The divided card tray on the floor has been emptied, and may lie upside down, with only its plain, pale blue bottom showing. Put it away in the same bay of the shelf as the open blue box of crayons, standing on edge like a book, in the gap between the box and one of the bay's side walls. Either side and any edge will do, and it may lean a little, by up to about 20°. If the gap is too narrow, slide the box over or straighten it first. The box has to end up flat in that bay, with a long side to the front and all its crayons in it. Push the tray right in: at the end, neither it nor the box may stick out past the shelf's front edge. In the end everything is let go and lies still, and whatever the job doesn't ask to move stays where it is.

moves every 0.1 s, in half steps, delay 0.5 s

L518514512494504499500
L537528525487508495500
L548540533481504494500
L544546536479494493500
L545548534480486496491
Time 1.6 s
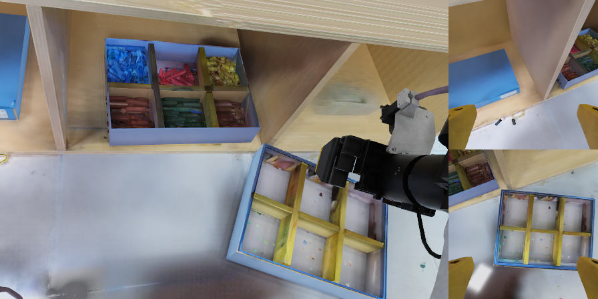C557 R582603306511587548598498482094 L445600311517551584598501479094

L544548531481480497491
L525534525488476498500
L525532525491474500489
L537532525496474500489
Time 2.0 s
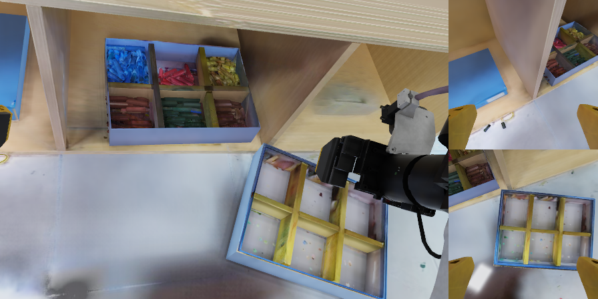C557 R582603306511587548598498482094 L455605315529556577594498466094

L544534524494478499495
L542538528495474502488
L544534531497472501489
L551536532499472502495
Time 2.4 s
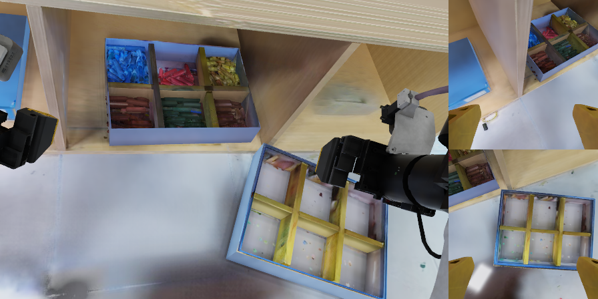C557 R582603306511587548598498482094 L465612319529563572594495467080

L547538539499468502489
L545538543501468503489
L545534547502468501495
L544530554504470502500
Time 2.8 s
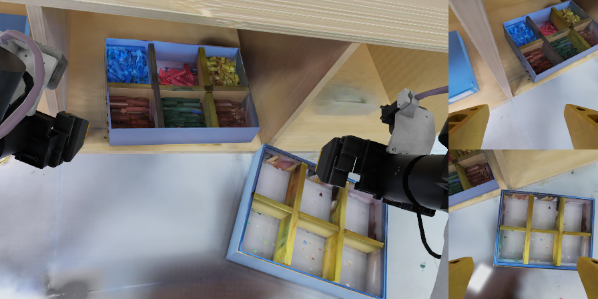C557 R582603306511587548598498482094 L478620322524567570596495472065

L545522559506470501500
L549510564510470499500
L533488548512478495500
L532490550515478494500
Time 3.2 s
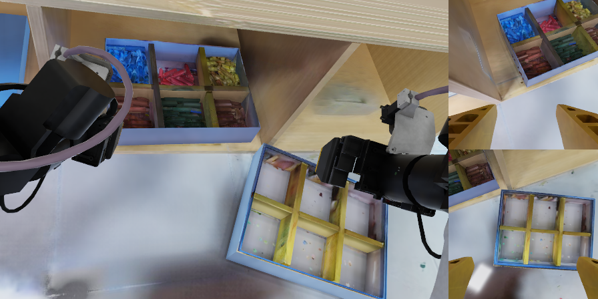C557 R582603306511587548598498482094 L487629328515570570598498481054

L539494558515478494500
L552508567514478496500
L535502549511482497500
L535500549514482496500
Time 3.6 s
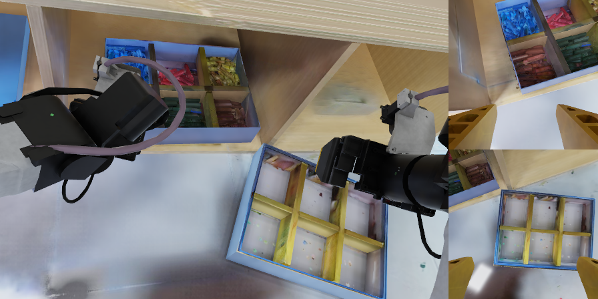C557 R582603306511587548598498482094 L494638336503572569600502493054

L543498558516480495500
L550506566515480497500
L535504549513484498500
L530496544514486496500
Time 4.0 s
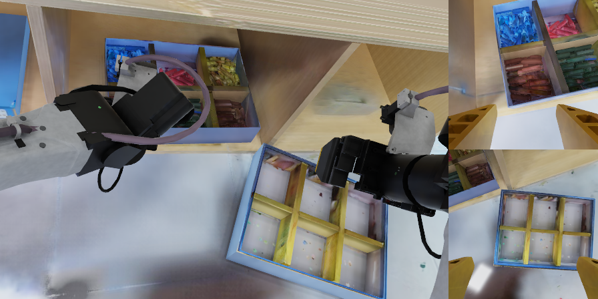C557 R582603306511587548598498482094 L499644342497571570600504500054

L530488541516486495500
L531492542515486494500
L526496535513488498500
L524492531514490496500
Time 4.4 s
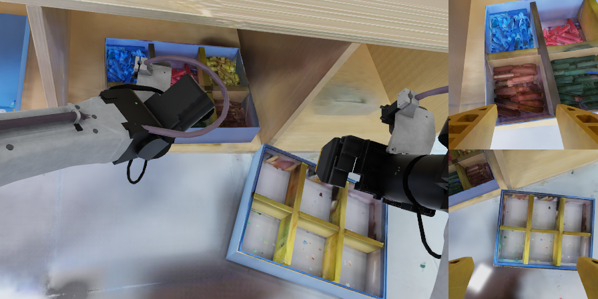C557 R582603306511587548598498482094 L505649350491570571600505508054

L523486529514492496500
L521484528511492497500
L522484526511492497500
L520486525511492497500
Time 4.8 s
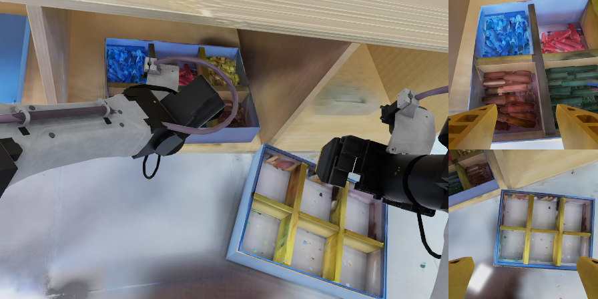C557 R582603306511587548598498482094 L508652354488568572599504513054

L517490523511492497500
L517488519508494498500
L514484517508496498500
L513478514509496496500
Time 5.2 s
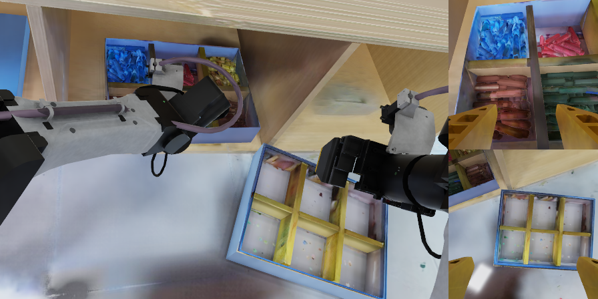C557 R582603306511587548598498482094 L510653357486566574599503515054

L511480513508496498500
L511480513508496498500
L511480513508496498500
L507484508507498499500
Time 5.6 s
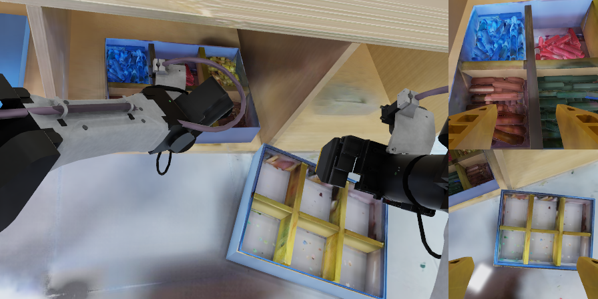C557 R582603306511587548598498482094 L511654358485566574599503517054

L504492505
hold
hold
hold
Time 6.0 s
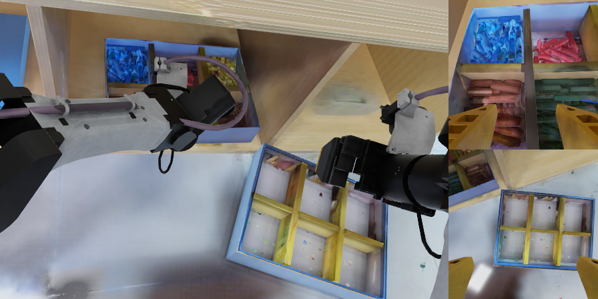C557 R582603306511587548598498482094 L512652359485564575598502518054

hold
L499516513
L497530521
L489540524
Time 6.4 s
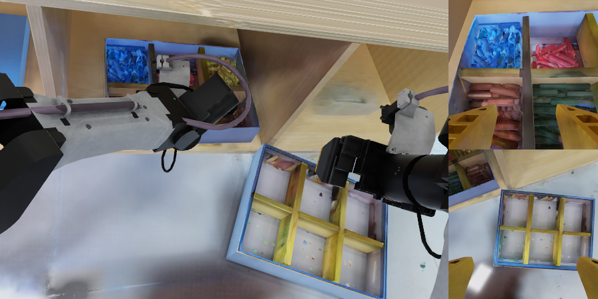C557 R582603306511587548598498482094 L512652360484563576598502518054

L485536515495500504500
L480534512493500505500
L483534511494502503500
L484536512494502503500
L482538508493502505500
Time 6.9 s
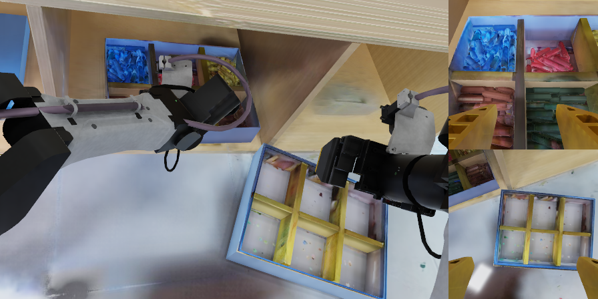C557 R582603306511587548598498482094 L514654362486561578598499518054

L482540504492504507500
L484538505492504507500
L482538504490504506500
L479540500490502506500
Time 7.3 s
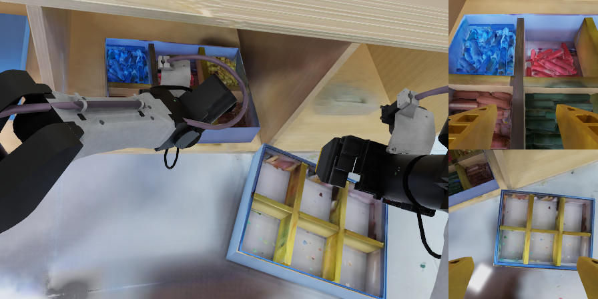C557 R582603306511587548598498482094 L513656365486561578598498519054

L482532499491502504500
L484526496493502505500
L484526496493502505500
L484526496493502505500
